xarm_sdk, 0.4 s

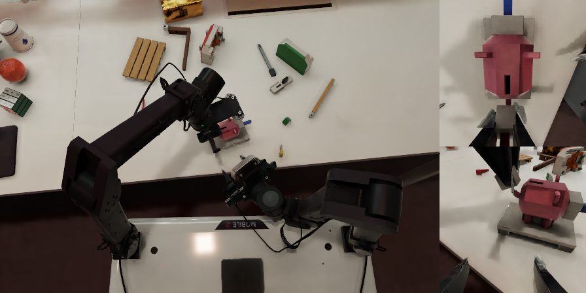R 201 12 42, 74 58 -33, 62 -79 1, 60. L 291 75 88, 7 -21 -98, -94 -33 1, 18. Camera -36 55 902, 33 0 -95, -3 -100 -1
right.set_servo_cartesian([201.4, 12.4, 42.3, 177.6, -70.5, 40.4])
right.set_gripper_position(584)
left.set_servo_cartesian([290.8, 75.3, 88.3, 179.6, -12.6, -70.5])
left.set_gripper_position(172)

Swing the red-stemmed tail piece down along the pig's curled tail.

right.set_servo_cartesian([203.6, 11.4, 46.2, 179.3, -71.5, 38.1])
right.set_gripper_position(597)
left.set_servo_cartesian([290.6, 73.0, 88.6, 179.4, -13.1, -70.5])
left.set_gripper_position(0)
